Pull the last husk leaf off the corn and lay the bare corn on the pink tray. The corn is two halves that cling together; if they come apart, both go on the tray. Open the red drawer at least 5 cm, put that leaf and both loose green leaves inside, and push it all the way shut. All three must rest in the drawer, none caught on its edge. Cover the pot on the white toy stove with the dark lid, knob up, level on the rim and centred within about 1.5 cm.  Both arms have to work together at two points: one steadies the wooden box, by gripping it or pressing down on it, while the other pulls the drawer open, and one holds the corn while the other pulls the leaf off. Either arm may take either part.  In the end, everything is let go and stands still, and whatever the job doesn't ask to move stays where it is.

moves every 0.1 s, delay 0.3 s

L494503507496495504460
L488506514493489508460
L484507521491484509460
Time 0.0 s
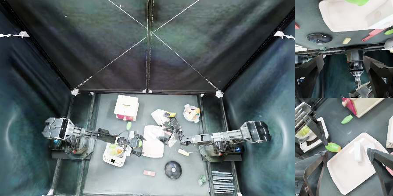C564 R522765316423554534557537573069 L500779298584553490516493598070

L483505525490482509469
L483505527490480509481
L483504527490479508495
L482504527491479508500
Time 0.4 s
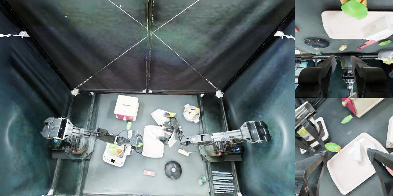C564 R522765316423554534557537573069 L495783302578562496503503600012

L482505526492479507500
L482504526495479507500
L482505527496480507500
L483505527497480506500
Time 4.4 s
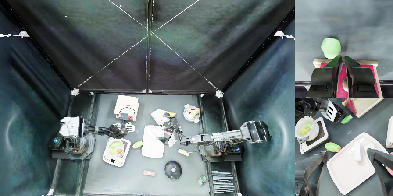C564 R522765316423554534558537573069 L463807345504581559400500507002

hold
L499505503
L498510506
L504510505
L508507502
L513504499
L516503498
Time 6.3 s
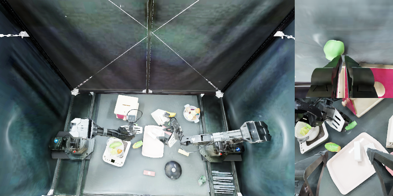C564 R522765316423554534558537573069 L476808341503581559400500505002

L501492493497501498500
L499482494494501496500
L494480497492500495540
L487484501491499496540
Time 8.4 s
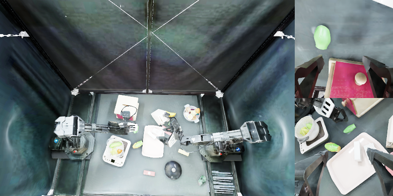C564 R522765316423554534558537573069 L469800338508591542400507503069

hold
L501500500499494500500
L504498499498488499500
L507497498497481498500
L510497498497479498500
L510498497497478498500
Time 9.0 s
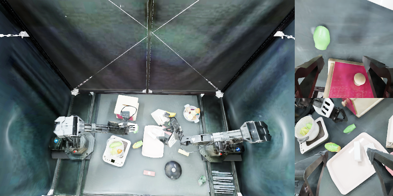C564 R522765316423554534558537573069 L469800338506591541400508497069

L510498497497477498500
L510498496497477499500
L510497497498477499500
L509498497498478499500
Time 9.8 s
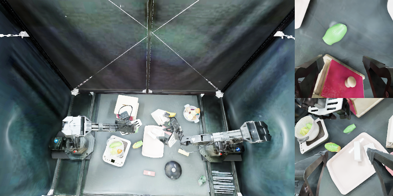C564 R522765316423554534558537573069 L474798336490594534416510446069

L510498497498477500500
L510498496498477501500
L510499496498477501500
L509501496498477502500
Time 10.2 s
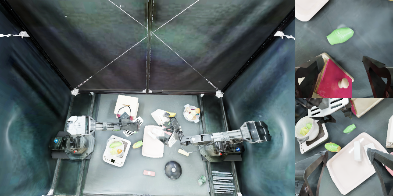C564 R522765316423554534558537573069 L476797335483595528432509427069

L509502496498478502500
L506505497498483503500
L504506498498489503500
L504507498499493503500
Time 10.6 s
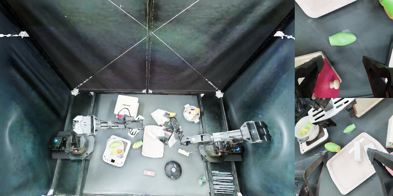C564 R522765316423554534558537573069 L479797333474595519457506410069

L503508499499494503500
L502505499499495502500
L502502500500497501500
L502500500
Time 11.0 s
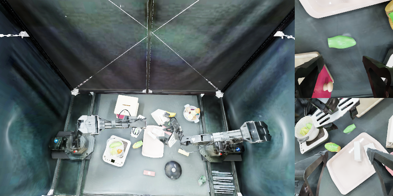C564 R522765316423554534558537573069 L480800333468594514466503406069

L503499499
L502500499
L503500500
L502499499
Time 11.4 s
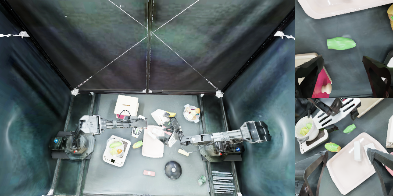C564 R522765316423554534558537573069 L480801333467594513468502405069

hold
hold
hold
L501505500499500501500
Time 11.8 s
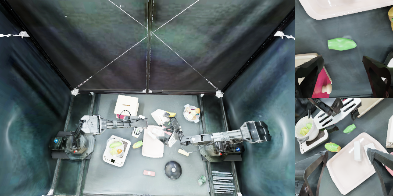C564 R522765316423554534558537573069 L480800333467594513469502405069

L500510501499500503500
L500511501499501504500
L499508502499500503500
L500507503
L501507502500501501500
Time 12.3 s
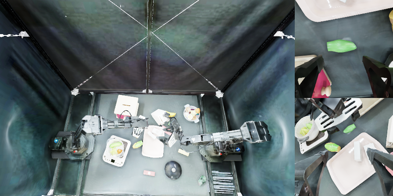C564 R522765316423554534558537573069 L480803333465593512469501405069

L500509502500501502500
L500509503
L500506502
L500503502
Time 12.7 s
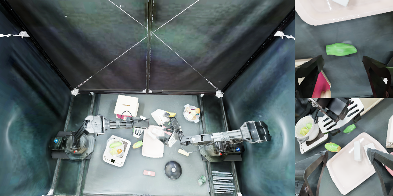C564 R522765316423554534558537573069 L480806333463592512469500405069

hold
L500500502
hold
hold
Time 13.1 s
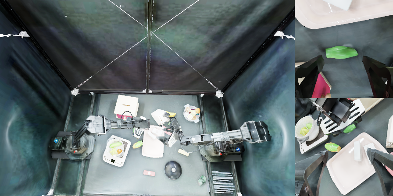C564 R522765316423554534558537573069 L481807333462592512469500405069

L499502501499500501500
L499504501
L499505501499500502500
L498506500
L498506500
L498506500500499502500
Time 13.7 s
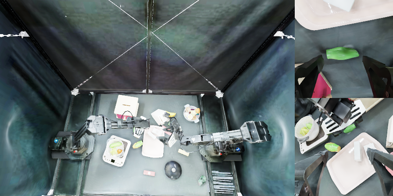C564 R522765316423554534558537573069 L481808334461591512468499405069

L498506500
L499506499499499502500
L500500500500500500500
hold
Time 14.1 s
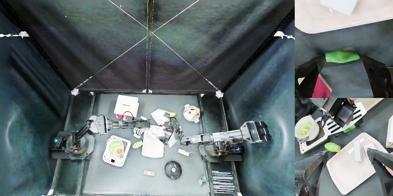C564 R522765316423554534558537573069 L480810334460591512468498405069

L500499500
L500499500
L499497499
L499498499
L499498499500500500460
L499498499500500500460
L499498498500500500460
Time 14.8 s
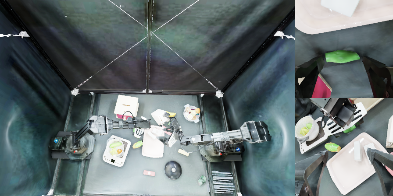C564 R522765316423554534558537573069 L480810334459591512469498405069

L499498499500500500460
L500497499500500500460
L499484498498503496490
L500469499496506491490
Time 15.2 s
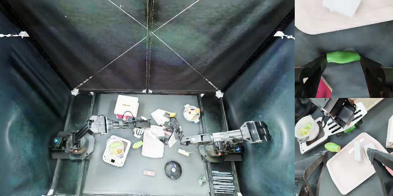C564 R522765316423554534558537573069 L480810334460591512468499405059

L501458500496508488490
L501457502496508487490
L500461503497508488490
L498465505496511487490
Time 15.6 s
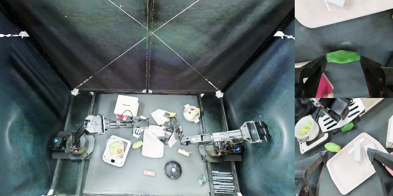C564 R522765316423554534558537573069 L481802333467594511462498407059

L496466507495513486490
R487505507498505498480 L494472512494515486490
R474509512496511496480 L492476515495515486490
R477508511497510497488 L494487511497510491490
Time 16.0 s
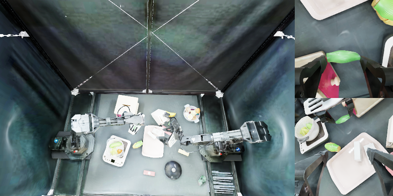C564 R522765316423554534558537573069 L480788334484598509449500414059

R475509512497511497500 L494491510498509493490
R470509514496512497500 L494493510498512492490
R469510514495513497500 L495493511499511492490
R468511516495514498500 L494492515500510491490
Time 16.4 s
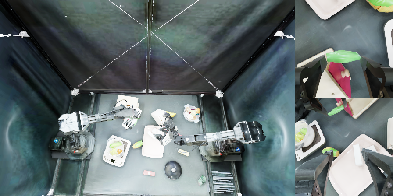C564 R515768320429558540567536565050 L478781338498600505436503423059

R466511516495514499500 L493493513500512491490
R468510515495513499500 L494493513501511491490
R467509515495514500500 L493494514502511492490
R465510516494515501500 L493494515503512491490
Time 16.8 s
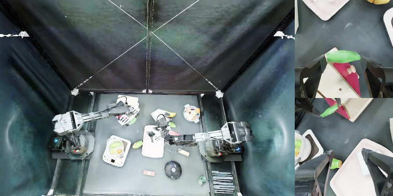C564 R503773325438563547577537552050 L476778341509599504425510434059

R467508514495513501500 L494494514503511492490
R467508515494514502500 L494494514504511492490
R465508516494514503500 L493494514505512492490
R468506515494513503500 L494495513505510492490
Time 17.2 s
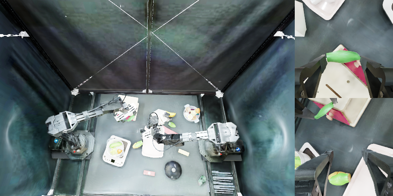C564 R492777330447566553585539536050 L473775346520598505418520446059

R467505516494514504500 L494495514506510492490
R464506516493514504500 L494494515508511492490
R468506515494513504500 L495494514508510492490
R469507517493513505500 L494495515509510493490
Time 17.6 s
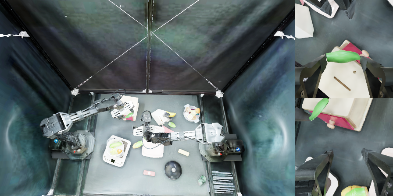C564 R482782334454569556588542521050 L471772349529595507414529459059

R467508518492514506500 L494493517510511493490
R473505515494511505500 L495494515509508494490
R481505514494510504500 L493495516510508494490
R485506513494510503500 L492494517513511493490
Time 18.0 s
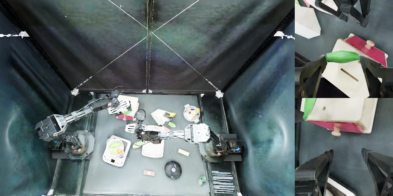C564 R470788340461572557589546501050 L468769354541591512412542478059

R490501510496507503500 L491491520516512493490
R495494506498504503500 L490491522517511494490
R497490503500501503500 L492491521519511495490
R496489500 L491493521519511496490
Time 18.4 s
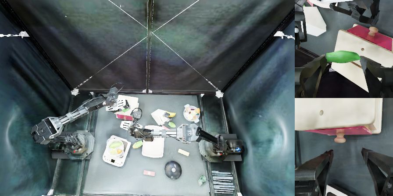C564 R465793345467576557588547488050 L465765359550584519414551497059

R497489501 L492502519517510499490
R496489500 L493511518514509502490
R497491500 L496522512507507504490
R497491500 L499527508502505505490
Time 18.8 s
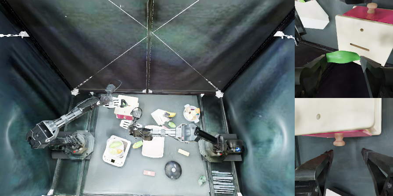C564 R465793345468576556587547487050 L462762365557576530418553523059

R498493500 L500528505499503505490
R498493500 L501524504499501504490
R499493501 L500522504499501503490
R499493501 L500520503499501503490
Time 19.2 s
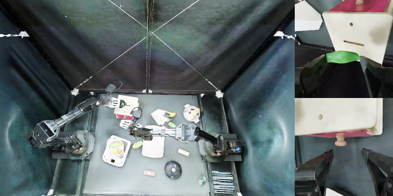C564 R465793345467575557587548487050 L461768367556577530418547533059

R500496500 L500518503499501503490
R500497500 L501515503
R500498500 L501514503
L501514502
